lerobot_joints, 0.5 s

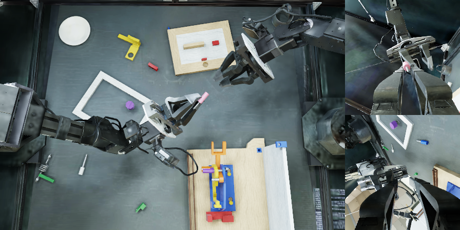R joints -44 -10 43 72 53 7, 106 -111 177, -31 78 -55, -24 -62 -74, 23. L joints -8 28 33 -31 -84 88, 50 -53 207, 40 -86 32, -15 -40 -90, 8. Camera -122 3 857, 20 0 -98, 1 -100 0
{"right_j1.pos": -44.4, "right_j2.pos": -9.5, "right_j3.pos": 43.2, "right_j4.pos": 71.7, "right_j5.pos": 53.3, "right_j6.pos": 6.7, "right_grip.pos": 37, "left_j1.pos": -8.0, "left_j2.pos": 27.8, "left_j3.pos": 32.6, "left_j4.pos": -31.5, "left_j5.pos": -83.5, "left_j6.pos": 88.1, "left_grip.pos": 12}

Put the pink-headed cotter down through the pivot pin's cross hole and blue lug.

{"right_j1.pos": -49.9, "right_j2.pos": -7.0, "right_j3.pos": 40.5, "right_j4.pos": 79.9, "right_j5.pos": 74.4, "right_j6.pos": -11.9, "right_grip.pos": 40, "left_j1.pos": -8.0, "left_j2.pos": 27.8, "left_j3.pos": 32.7, "left_j4.pos": -31.5, "left_j5.pos": -83.4, "left_j6.pos": 88.2, "left_grip.pos": 2}
